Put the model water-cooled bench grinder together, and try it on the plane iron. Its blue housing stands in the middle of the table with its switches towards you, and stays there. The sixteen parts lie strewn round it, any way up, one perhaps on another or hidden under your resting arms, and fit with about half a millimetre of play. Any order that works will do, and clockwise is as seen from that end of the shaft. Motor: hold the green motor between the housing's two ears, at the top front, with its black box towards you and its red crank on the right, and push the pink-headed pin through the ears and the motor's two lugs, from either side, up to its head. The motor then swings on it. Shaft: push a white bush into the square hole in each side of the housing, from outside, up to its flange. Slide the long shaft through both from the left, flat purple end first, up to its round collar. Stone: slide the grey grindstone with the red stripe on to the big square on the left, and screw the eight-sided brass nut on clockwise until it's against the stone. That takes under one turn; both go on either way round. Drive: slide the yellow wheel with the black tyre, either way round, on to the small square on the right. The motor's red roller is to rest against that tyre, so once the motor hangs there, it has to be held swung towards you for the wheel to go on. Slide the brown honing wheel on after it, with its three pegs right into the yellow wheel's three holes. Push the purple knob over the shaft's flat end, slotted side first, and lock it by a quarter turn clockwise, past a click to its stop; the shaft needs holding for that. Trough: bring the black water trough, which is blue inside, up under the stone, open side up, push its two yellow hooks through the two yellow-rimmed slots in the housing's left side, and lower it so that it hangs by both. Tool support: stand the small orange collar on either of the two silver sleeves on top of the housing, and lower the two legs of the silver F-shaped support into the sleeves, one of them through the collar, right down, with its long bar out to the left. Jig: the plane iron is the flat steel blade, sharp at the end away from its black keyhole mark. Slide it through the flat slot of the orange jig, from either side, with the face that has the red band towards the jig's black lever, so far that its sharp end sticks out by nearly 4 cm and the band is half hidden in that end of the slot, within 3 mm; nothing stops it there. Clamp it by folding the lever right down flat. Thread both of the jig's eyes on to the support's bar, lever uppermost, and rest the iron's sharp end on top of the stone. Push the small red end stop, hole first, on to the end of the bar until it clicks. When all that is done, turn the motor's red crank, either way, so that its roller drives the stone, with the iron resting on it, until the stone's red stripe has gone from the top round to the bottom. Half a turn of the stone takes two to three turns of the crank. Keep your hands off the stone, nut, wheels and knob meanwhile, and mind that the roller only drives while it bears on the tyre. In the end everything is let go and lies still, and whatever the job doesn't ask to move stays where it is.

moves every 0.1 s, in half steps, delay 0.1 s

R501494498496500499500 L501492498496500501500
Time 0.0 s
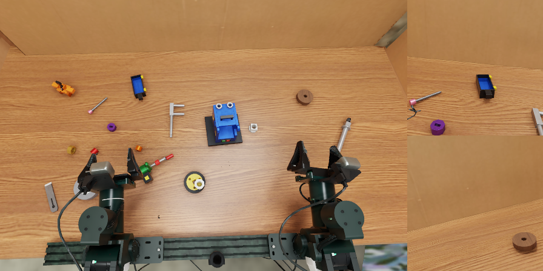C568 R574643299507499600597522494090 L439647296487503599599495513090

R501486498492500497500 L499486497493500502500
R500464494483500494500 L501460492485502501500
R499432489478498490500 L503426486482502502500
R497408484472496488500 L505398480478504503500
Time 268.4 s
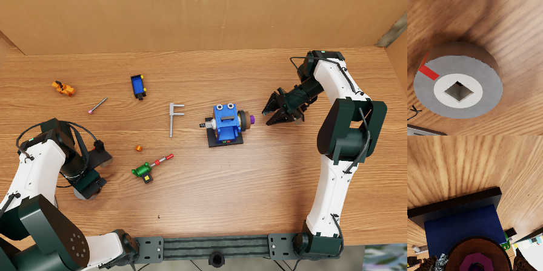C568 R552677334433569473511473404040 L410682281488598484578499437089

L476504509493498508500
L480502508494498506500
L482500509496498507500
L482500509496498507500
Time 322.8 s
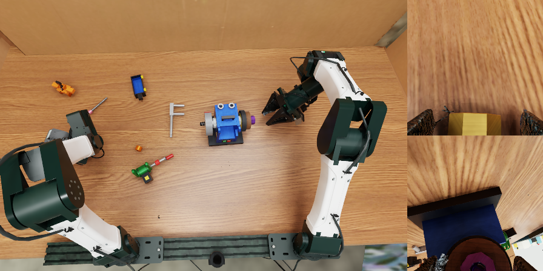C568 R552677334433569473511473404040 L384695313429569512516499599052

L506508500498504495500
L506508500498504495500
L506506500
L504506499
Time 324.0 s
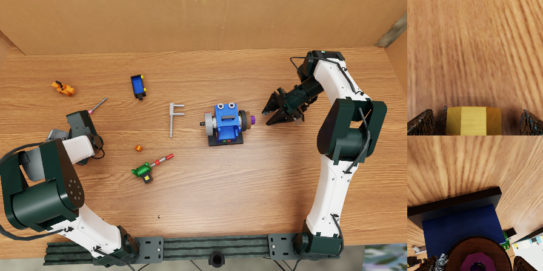C568 R552677334433569473511473404040 L384696312431571513518500598041

L500500500500500500471
L500500500500500500472
L500500500502500501472
L500500500502500501472
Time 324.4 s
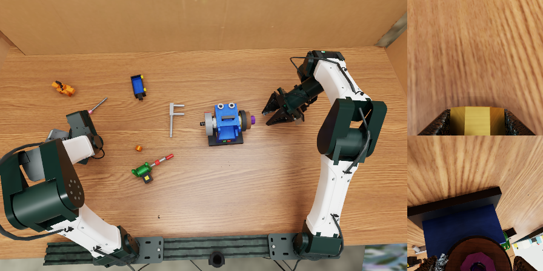C568 R552677334433569473511473404040 L384696313431571513518500598029

hold
hold
hold
hold
hold
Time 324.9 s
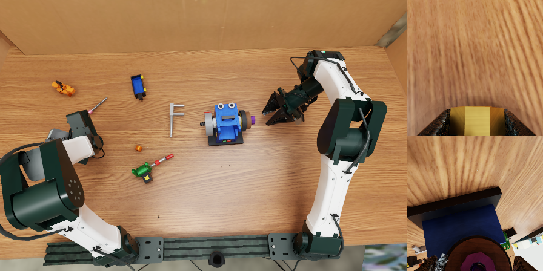C568 R552677334433569473511473404040 L384696313431571513518499598029

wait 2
R500498500504500501500 L500494500
R502496501508500501500 L500486500
R502490501518502502508 L504472506498504499490
R502476501528504503508 L506460513496506499490
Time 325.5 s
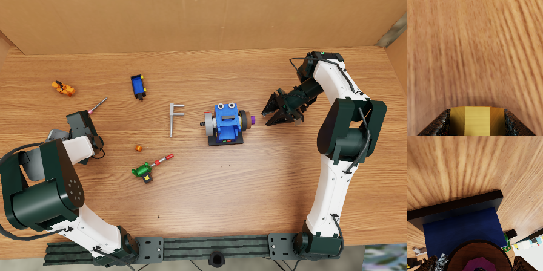C568 R552679334433569473511474404042 L384696312431571513518500598029

R503458499540506505508 L512450527495514496490
R504448495547506505505 L516442546496522494490
R503450486546506507506 L523440561494532492490
R502454482546506507500 L531444570493540489490
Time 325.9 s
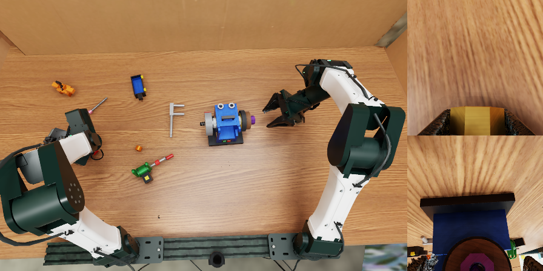C568 R553676334432573490509496401053 L387695311435576509523509597029

R500460475545504509506 L538450568490544486490
R498462470545504509505 L544454564488546485490
R495470473546502507506 L546452562491548484490
R493478477546500507500 L549452561491548484490
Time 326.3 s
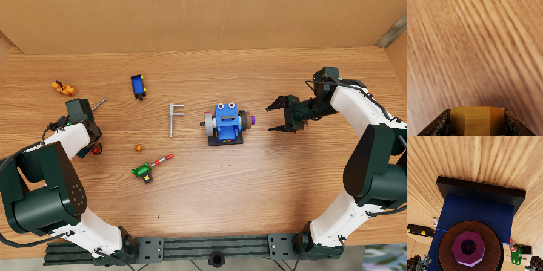C568 R553672330431572512507523403061 L393692317445583512543516589029

R487494487544500507506 L552450558491550484490
R485506495542498508505 L554448559491550484490
R482510498539498509507 L556450553491550482490
R478510497537498509500 L556454551493550483490
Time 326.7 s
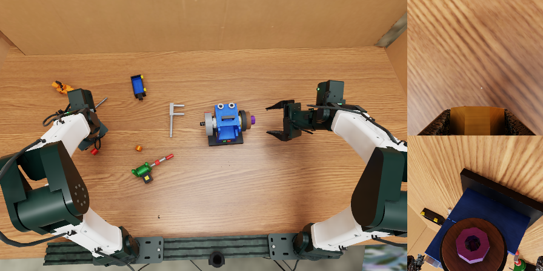C568 R552673331431564532507551414069 L400689321457589513564520574029

R475504492537496510500 L560464546494552481490
R473498486535496510500 L563472543492552480490
R470492477535494510500 L566480542493552478490
R467486472535492510500 L566490542493552478490
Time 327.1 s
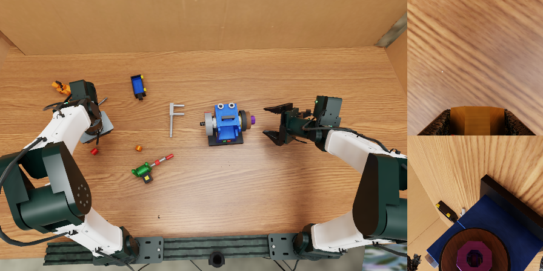C568 R550675332430553547506571430072 L408686325469594515582518555029

R471484467530492510500 L568500536491552478490
R472482465526492509500 L572504531489552477490
R477486469518494508500 L572502529491554476490
R481486476513494506500 L574498532494554475490
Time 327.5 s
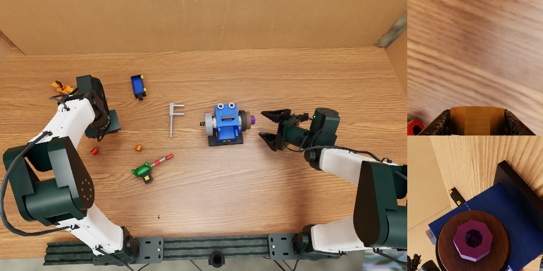C568 R548674329427542555506583444072 L416687327481597513593513535029

R486490485505496504500 L575496528496552473490
R489490490503496503500 L577496529496552473490
R492488493503496503500 L578494525497552472490
R492488493503496503500 L579494523497554472490
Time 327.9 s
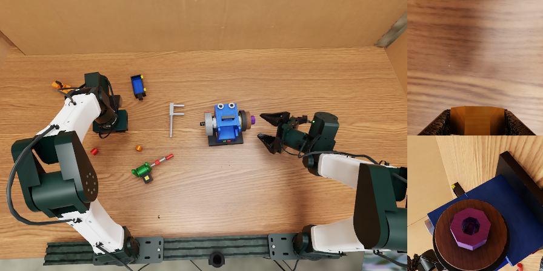C568 R546673327426538556505585447072 L427689329497600509600502508029

R492490493 L579492521498552470490
R493492496 L580490519500552470490
R495496496 L582488520501552466490
R499498497 L583486516501552466490
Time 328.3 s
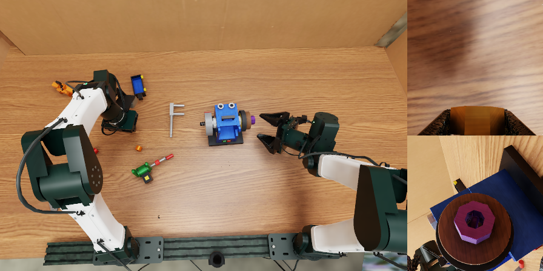C568 R545672326425537555504586449072 L437690330511599503598489483029

L583484516503552465490
L587482513506550464490
L587480513507550462490
L587478511505548461490
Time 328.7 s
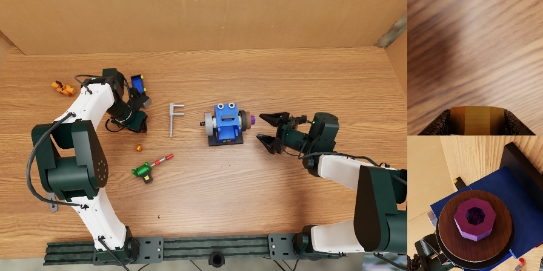C568 R545672326425537555504586449072 L447690330525597497589476461029

L586476508507548460490
L586474508508548458490
L587472506509546456490
L588470509511546455490
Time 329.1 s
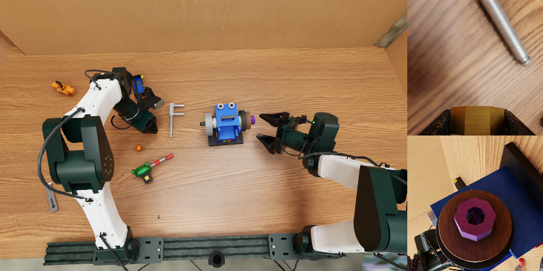C568 R545672326425537555504586449072 L457689329539591488572462442029

L589468505512544453490
L589466505514542452490
L590462503515540450490
L588460503516538448490
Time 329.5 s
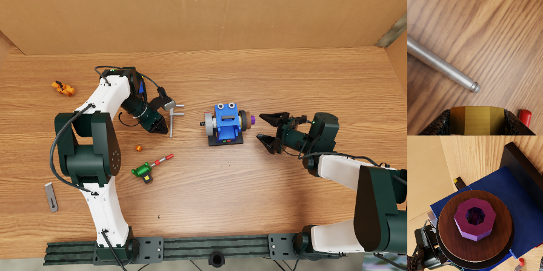C568 R545672326425537555504586449072 L468686327551584480550452428029

L588458503516538446490
L587456505516536446490
L567464508514524458490
L564466511515518463490
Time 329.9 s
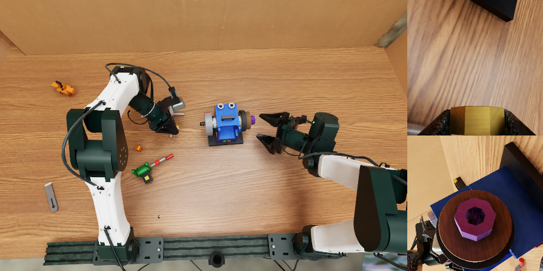C568 R545672326425537555504586449072 L478683326563573473526447419029

L560466510511514468490
L561466508509512469490
L549472506505508474490
L544476507503504478490
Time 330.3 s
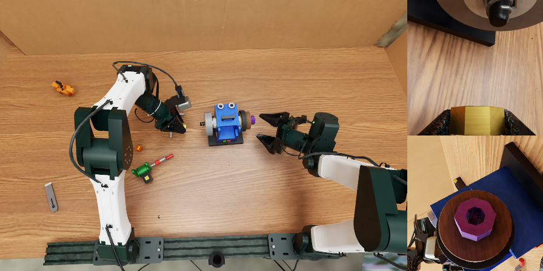C568 R545672326425537555504586449072 L485681326568567471513449415029

L539478509502502482490
L542478508503502484490
L542478508503502484490
L537478509503500486490
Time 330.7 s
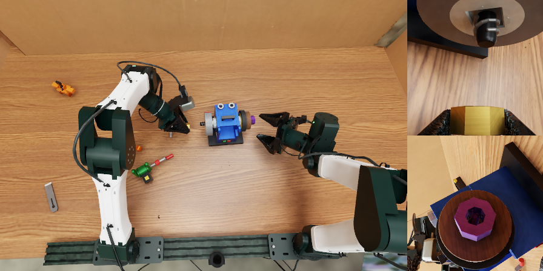C568 R545672326425537555504586449072 L488680326570565469509449414029

L536480512503500486490
L536480512502498488490
L533480514502498488490
L528482512499498489490
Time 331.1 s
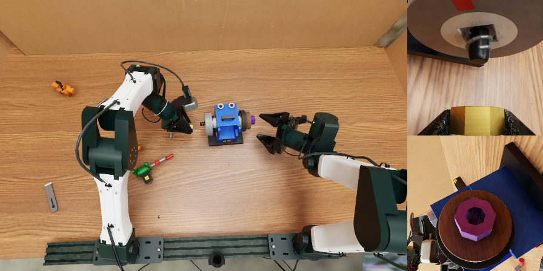C568 R545672326425537555505586449072 L490680326570564469507450414029

L523482512499496489490
L521482512499496489490
L520482509499496489490
L520482509499498489490
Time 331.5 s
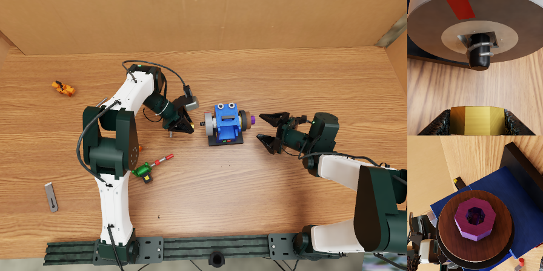C568 R545672326425537555505586449072 L491680326570564469507450414029

L518486508501498492490
L513490506500498494490
L506494502
hold
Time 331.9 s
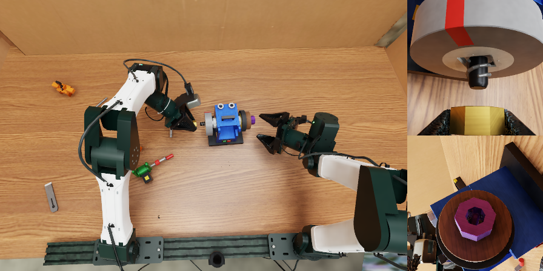C568 R545672326425537555505586449072 L493678327573561470506450414029

hold
hold
hold
R487506513
R477510524
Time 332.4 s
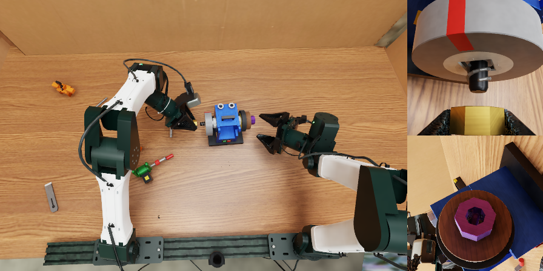C568 R545672326425536555505586449072 L494678327574560470506450414029

R476516528
R479522529494506498500
R485518531496506499500
R487516532496506499500
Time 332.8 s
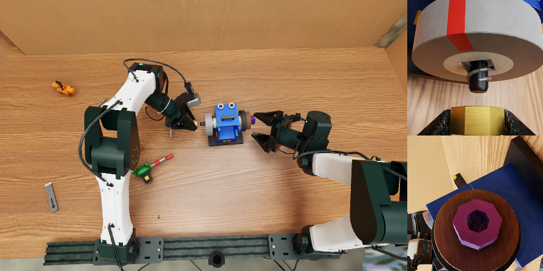C568 R540673328423536553506587451072 L494678327574560470506450414029

R493514525496508499500
R494512523496506499500
R492514525496506499500
R489516526496506501500
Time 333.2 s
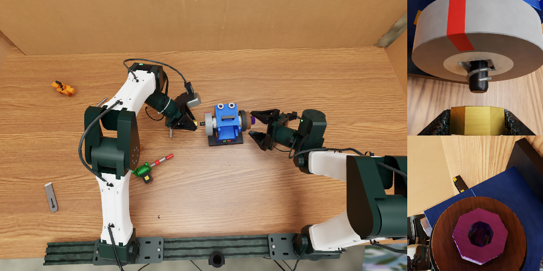C568 R539674329424536554506587451072 L494678327574560470506450414029

R489514526497506501500
R494514523496506501500
R497512520496506499500
R500508519496506499500
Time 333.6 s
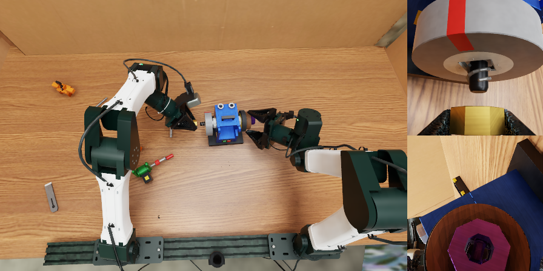C568 R537675331424536554505587451072 L494678327574560470506450414029

R500508517
R501508515
R502510513
R501508511
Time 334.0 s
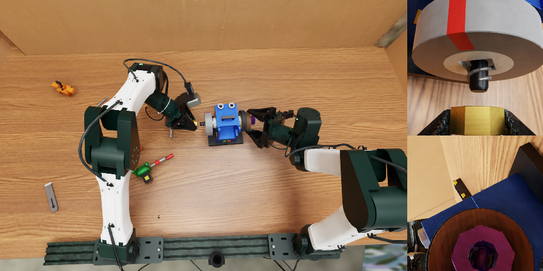C568 R537675332424536555505587450072 L494678327574561470506450414029

R500506506
R501502504
hold
hold
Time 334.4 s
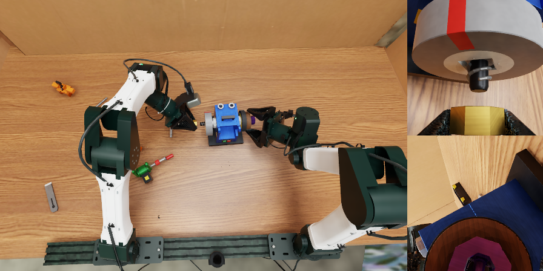C568 R537676333425537555505586449072 L494678327574561470506450414029

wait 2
R500500500500500500495
R500500500500500500495
R500500500500500500495
R500500500500500500495
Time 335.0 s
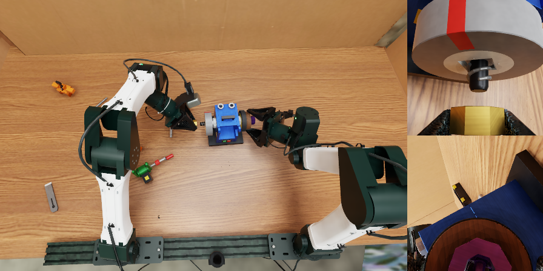C568 R537676333425537555505586449067 L494678327574561470506450414029

R500500500500500500495
R500500500500500500495
R500500500500500500495
R500500500500500500495
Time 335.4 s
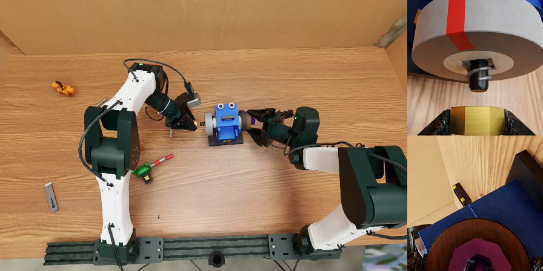C568 R537676333425537555505586449060 L494678327574561470506450414029

R500498500502500501495
R500498500502500501495
R500498500500500500508
hold
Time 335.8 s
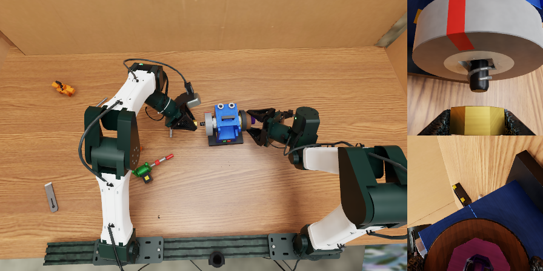C568 R537676333425537555505586449060 L494678327574561470506450414029

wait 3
L503502499
hold
L504502499
L508502501
L511502499
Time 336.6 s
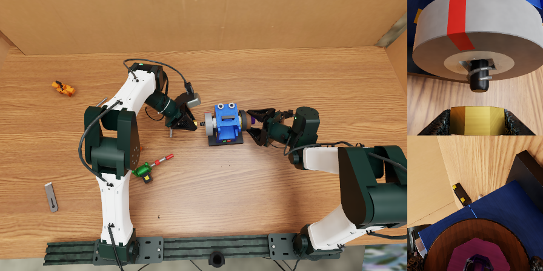C568 R537676333425537555505586449060 L494678327574561470507450414029

L513502500
L510502501
L508500501
L506500502
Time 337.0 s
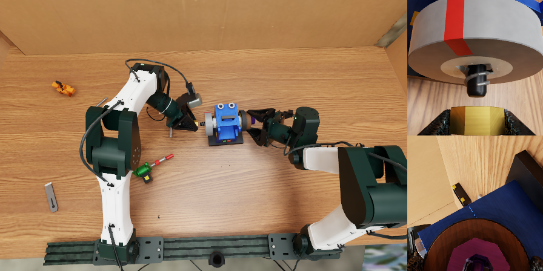C568 R537676333425537555505586449060 L494678327573561469507449414029

L506500502
L506500502
L504500501
hold
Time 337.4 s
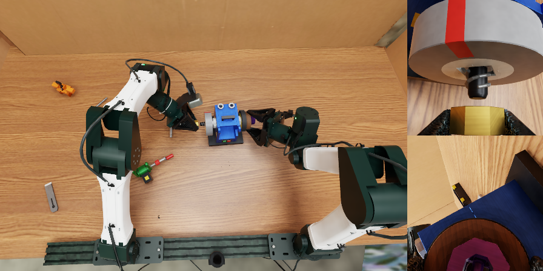C568 R537676333425537555505586449060 L495678327573561470507449414029

hold
hold
L504500499
L504500499
L507500498
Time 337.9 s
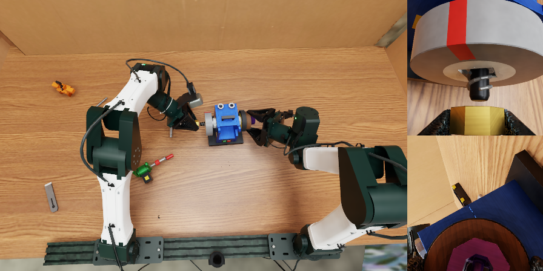C568 R537676333425537555505586449060 L495678327573561470506450414029

L506498500
L506498500
L506498500
L508498501
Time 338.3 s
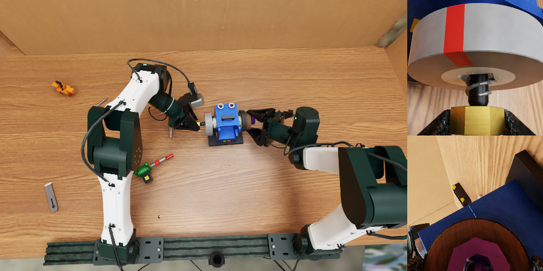C568 R537676333425537555505586449060 L496678327573561470506450414029

L508498503
L508498503
L508498503
L508498503
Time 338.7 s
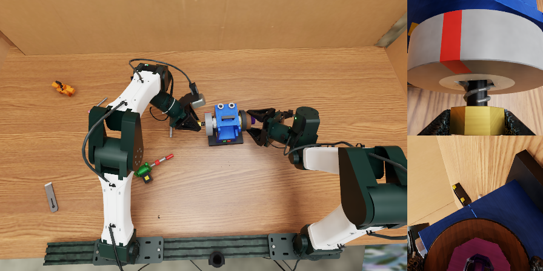C568 R537676333425537555505586449060 L497678327573561470506450414029

L506498502
L504498501
hold
hold
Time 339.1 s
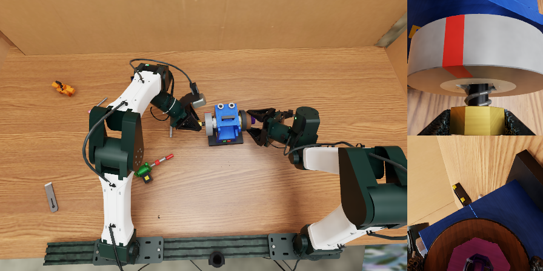C568 R537676333425537555505586449060 L497678327573561470507449414029

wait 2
L506500502
L510500501
L514502503
L517504500
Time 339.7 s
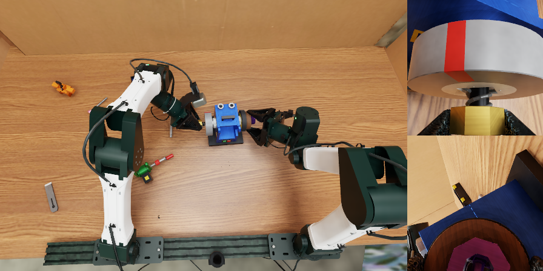C568 R537676333425537555505586449060 L498678328574561470507450414029

L515504499
L513504498
L513504498
L513504498
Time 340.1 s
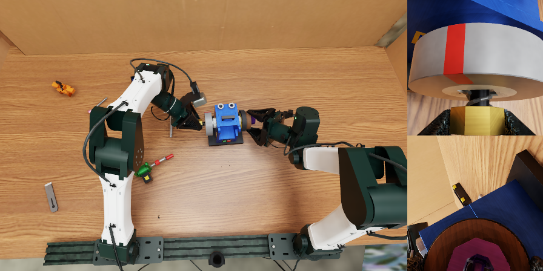C568 R537676333425537555505586449060 L498678328574561470508449414029

L513504498
L513504498
L513504498
L513504498
L513504498
L513504498
L513504498
L513504498
L513504498
R500502500484500499500 L510504501516500501490
R500502500469500498500 L507504504533498503490
R499500502461500497500 L508504503543500504490
R499504504460500495500 L508504503546500507490
R499504504460500495500 L505504504547500510490
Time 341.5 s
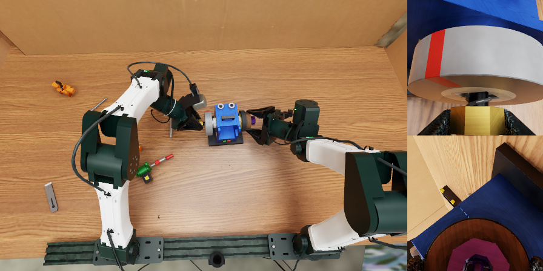C568 R537676332426548547505573432060 L499678328575563482507464407029

R499504502460500495500 L497504503549496512490
R499506504460500495500 L497504503550496515490
R497506503458498498500 L499504504550496515490
R496506501457498502500 L496504505548496514490
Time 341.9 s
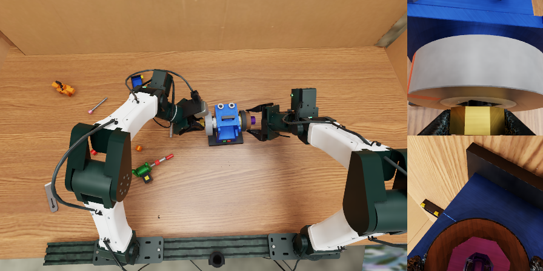C568 R537676332429561535507556417060 L500678329575566498508488401029

R496506501457498502500 L497504503548494514490
R496506501455498501500 L496504505550494515490
R495506502455498501500 L496504505549492517490
R495506502455498501500 L496504505549492517490
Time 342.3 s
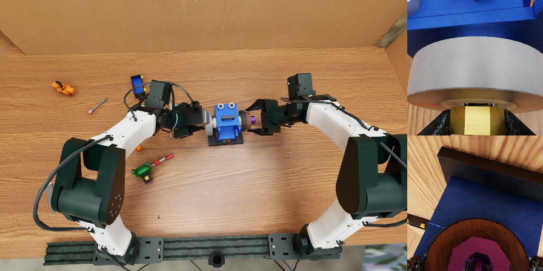C568 R537676332431570516508529405060 L500678330574564519509519402029

R496508501455500501500 L496504505550492515490
R496508501455500501500 L496502505552492516490
R496508501453500503500 L496502505552492516490
R496508501451500502500 L496502505549490517490
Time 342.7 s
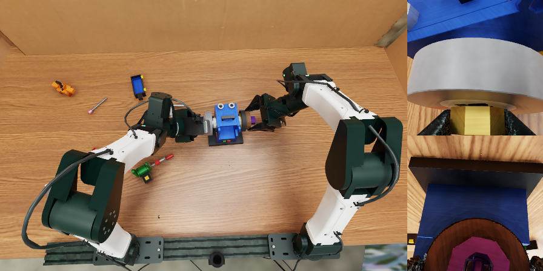C568 R537676332432573496508502400060 L500677330573557537510546411029

R496508501453502501500 L496502505550490515490
R496508501453502501500 L496502505550490515490
R496508499451502500500 L496502505550490515490
R496508501468502502500 L496502505550492513490
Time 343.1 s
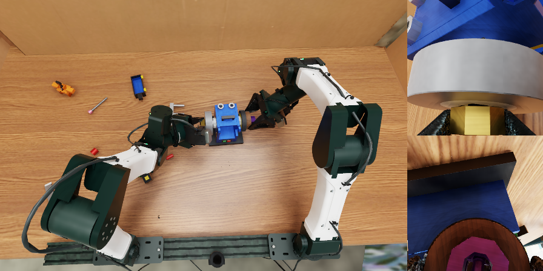C568 R537676332433571479508479403060 L500677331570548552510566426029

R496508501484502503500 L497502503549492512490
R496508499490504503500 L499500504547492510490
R496508499490504505500 L499500504547492510490
R496508499490504505500 L499500504547492510490
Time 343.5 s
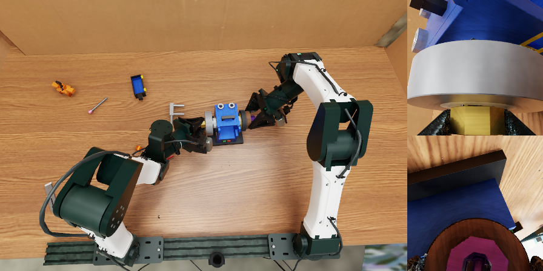C568 R537676332434570472508469405060 L500676331568533565508585448029

R496508499490504505500 L499500504545492509490
R494508498490504503500 L499500504531494509490
R495508496490506503500 L499502504514494507490
R495508496490506503500 L499500504507494504490
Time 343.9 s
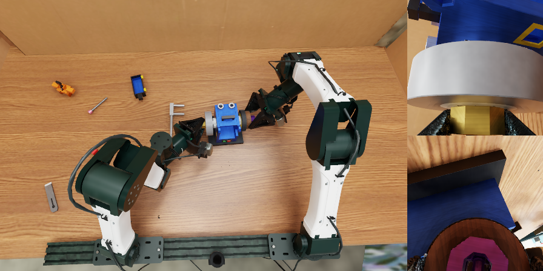C568 R537676332434569471509468406060 L500676331567517572507595471029

R495508496492506504500 L499500504505494504490
R495508496493504502500 L499502504505494504490
R497506497494502500500 L499500504505494504490
R497506497 L499502504503494503490
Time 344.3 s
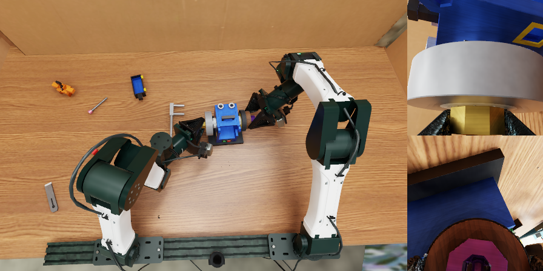C568 R537676332433568470508466406060 L500676331567517572506596472029

R498506499 L499500504503494503490
R500506500 L499502504503494503490
R500506500 L499502504503494503490
R500506500 L499502504503494503490
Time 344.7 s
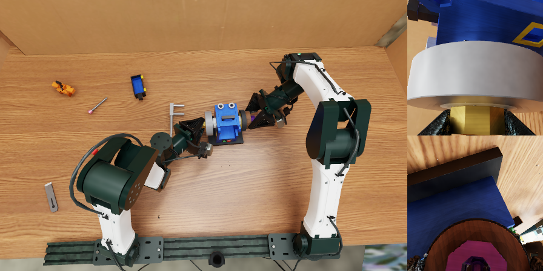C568 R537676332432567470506465407060 L500676331567517572506596472029

R500504500 L499502504503494503490
R500504500 L499502504503494503490
R500504500 L499500504503494503490
R500504500 L499500504503494503490
